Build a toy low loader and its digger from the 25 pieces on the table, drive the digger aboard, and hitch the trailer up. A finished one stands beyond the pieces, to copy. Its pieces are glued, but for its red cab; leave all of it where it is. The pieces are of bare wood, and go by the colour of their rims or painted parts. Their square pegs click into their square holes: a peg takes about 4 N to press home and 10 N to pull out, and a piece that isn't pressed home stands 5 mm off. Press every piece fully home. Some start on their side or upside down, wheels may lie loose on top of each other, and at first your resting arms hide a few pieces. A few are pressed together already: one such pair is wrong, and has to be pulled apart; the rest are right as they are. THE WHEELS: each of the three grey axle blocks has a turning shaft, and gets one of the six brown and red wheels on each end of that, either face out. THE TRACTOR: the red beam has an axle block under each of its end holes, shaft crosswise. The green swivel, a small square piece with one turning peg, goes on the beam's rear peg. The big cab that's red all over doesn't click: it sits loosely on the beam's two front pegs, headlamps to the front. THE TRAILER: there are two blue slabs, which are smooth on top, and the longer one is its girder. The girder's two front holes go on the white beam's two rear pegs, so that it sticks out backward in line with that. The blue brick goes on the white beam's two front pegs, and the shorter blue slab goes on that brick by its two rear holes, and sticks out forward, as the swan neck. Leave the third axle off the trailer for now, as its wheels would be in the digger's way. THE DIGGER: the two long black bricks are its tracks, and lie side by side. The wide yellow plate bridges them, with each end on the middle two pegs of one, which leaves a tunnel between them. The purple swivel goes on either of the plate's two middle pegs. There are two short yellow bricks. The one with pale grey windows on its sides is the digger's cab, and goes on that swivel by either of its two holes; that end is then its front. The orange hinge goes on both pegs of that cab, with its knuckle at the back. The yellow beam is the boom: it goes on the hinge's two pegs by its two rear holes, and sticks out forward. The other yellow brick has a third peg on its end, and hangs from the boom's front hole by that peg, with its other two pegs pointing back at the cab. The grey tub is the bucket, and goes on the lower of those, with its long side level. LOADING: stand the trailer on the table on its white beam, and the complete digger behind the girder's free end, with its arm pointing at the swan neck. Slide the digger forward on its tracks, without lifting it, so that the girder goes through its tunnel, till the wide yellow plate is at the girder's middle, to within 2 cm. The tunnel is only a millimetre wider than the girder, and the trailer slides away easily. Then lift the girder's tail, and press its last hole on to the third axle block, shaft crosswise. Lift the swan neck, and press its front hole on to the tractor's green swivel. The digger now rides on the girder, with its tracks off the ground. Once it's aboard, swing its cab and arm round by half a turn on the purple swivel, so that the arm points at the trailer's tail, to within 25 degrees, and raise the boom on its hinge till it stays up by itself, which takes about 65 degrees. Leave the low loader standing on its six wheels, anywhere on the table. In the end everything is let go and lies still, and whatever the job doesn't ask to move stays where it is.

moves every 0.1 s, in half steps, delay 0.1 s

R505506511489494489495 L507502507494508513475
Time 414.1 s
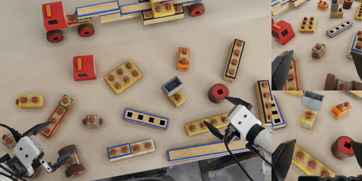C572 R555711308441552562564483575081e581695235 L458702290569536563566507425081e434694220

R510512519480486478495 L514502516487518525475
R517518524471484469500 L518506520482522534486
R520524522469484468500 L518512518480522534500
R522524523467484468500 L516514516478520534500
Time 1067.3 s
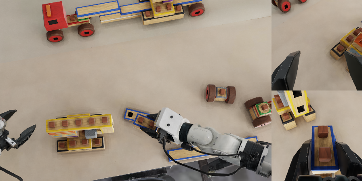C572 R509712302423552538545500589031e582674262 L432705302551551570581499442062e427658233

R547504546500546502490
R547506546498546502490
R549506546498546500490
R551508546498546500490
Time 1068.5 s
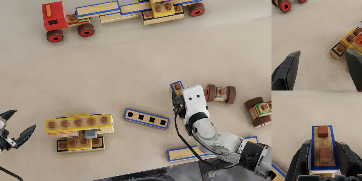C572 R533716324474553581596501530031e581678263 L432705302551551570581499442062e427658233

R529508525502524498490
R524508521502520500490
R519512514502512498490
R511516509502508498490
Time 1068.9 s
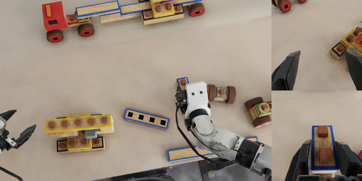C572 R537717327483553583598501519031e580680264 L432705302551551570581499442062e427658233

R509518507
R510520503
R508518503
R504516500
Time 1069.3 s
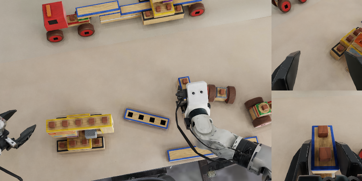C572 R538720328486553584599501516031e579682264 L432705302551551570581499442062e427658233

R504516500
R504516500
R504512500
R502508500
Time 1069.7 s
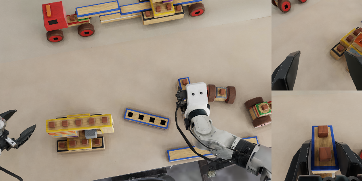C572 R538722328486553584599501516031e579683264 L432705302551551570581499442062e427658233

R502504498
R502504498
R502504498
R502504498
R502504498
hold
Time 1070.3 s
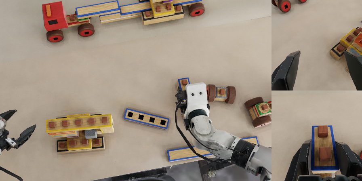C572 R538722328486553584599500516031e578683264 L432705302551551570581499442062e427658233

hold
hold
R502500500
R500498500
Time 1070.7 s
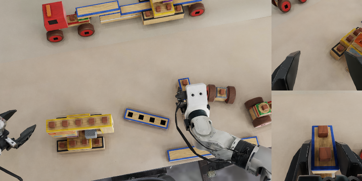C572 R538722328486552584599500517031e578683264 L432705302551551570581499442062e427658233

R500498500500500500517
R500500500500500500517
R498498500500500500514
hold
hold
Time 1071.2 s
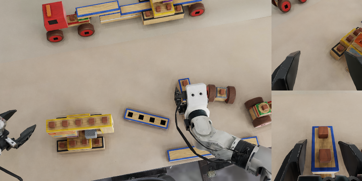C572 R538722328486552584599500516047e579683264 L432705302551551570581499442062e427658233

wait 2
R499492494
R501484490
R503466476
R506452466
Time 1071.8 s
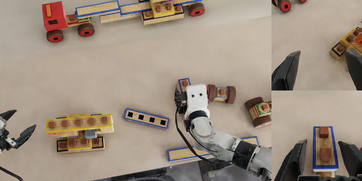C572 R538719326486552584599499517047e580681263 L432705302551551570581499442062e427658233

R503464472
R500486486
R498500496
R504502498
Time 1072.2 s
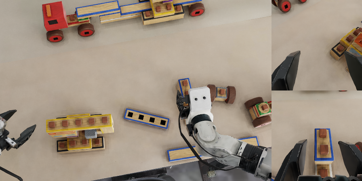C572 R538714323485552584599500517047e582677261 L432705302551551570581499442062e427658233

R504502498
R504502498
R504502498
R504502498
R504502498
R504502498
R504502500
R504502500
R504502500
R502494500501488490509
R502486498502474480509
R500480498503464474505
R496482498503462472500
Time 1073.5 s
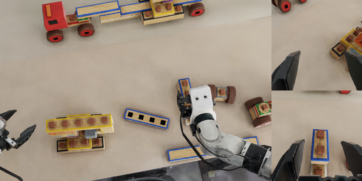C572 R539712323481552583596491528055e583673261 L432705302551551570581499442062e427658233

R496488498503462472500
R498490498503462470500
R500492498503464470500
R504492500505464470500
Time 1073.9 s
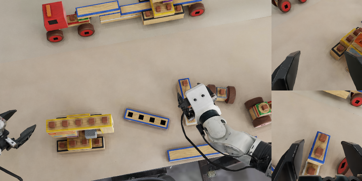C572 R537709323470555578584476549055e584667259 L432705302551551570581499442062e427658233

R504496500505464470500
R506496501505464470500
R506496501505466470500
R508496501505466470500
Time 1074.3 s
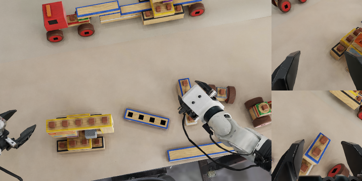C572 R537708322461558572565462566055e584664258 L432705302551551570581499442062e427658233

R508498503505466470500
R510498503506466468500
R510500503506466468500
R510500503505466470500
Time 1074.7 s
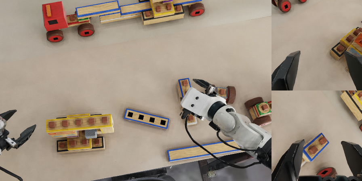C572 R536707321456563564541451577055e584663258 L432705302551551570581499442062e427658233

R508500503505466470500
R508498503505464470500
R506500503505464470500
R506502503505464472500
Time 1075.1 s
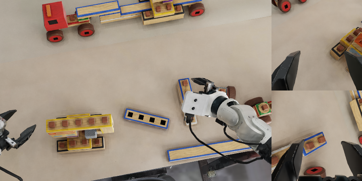C572 R537707321454569556514444581055e583662259 L432705302551551570581499442062e427658233

R504502502505464472500
R506500505505464472500
R506500503505464472500
R506500503505466472500
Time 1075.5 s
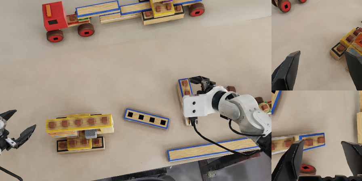C572 R537707321453575547486441580055e582662261 L432705302551551570581499442062e427658233

R506500503505466470500
R506500503505464472500
R508502503505464472500
R508500503505464472500
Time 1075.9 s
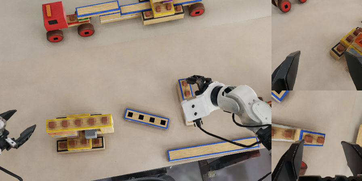C572 R537708321457581539459444572055e581663264 L432705302551551570581499442062e427658233

R506500503505466470500
R506500503505466472500
R508502501505466472500
R508502501505466472500
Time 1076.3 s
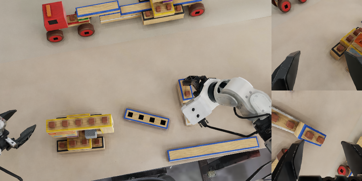C572 R537708320463587533435450558055e578663268 L432705302551551570581499442062e427658233

R508502503505464472500
R506502503505464472500
R508504503505466472500
R508504501505466472500
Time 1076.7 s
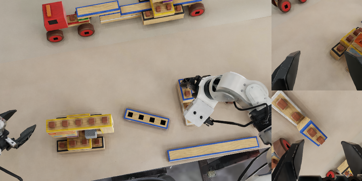C572 R537709320470591528416461539055e575663272 L432705302551551570581499442062e427658233

R506506501505466472500
R506506503505466470500
R506508503505466470500
R508508503503466472500
